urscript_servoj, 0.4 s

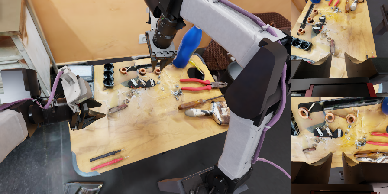R joints 12 122 113 -74 3 18, 401 -147 115, 14 -3 -99, -12 -99 1, 25. L joints -2 93 47 -18 71 60, 296 68 94, 10 -95 -29, -99 -12 4, 34. Camera 92 72 554, 40 -28 -87, -30 -94 16
servoj([0.2017, 2.1230, 1.9804, -1.2923, 0.0569, 0.3160]) # right
rq_move(181) # right
servoj([-0.0420, 1.6295, 0.8285, -0.3176, 1.2432, 1.0549]) # left
rq_move(156) # left

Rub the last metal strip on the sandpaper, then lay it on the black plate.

halt
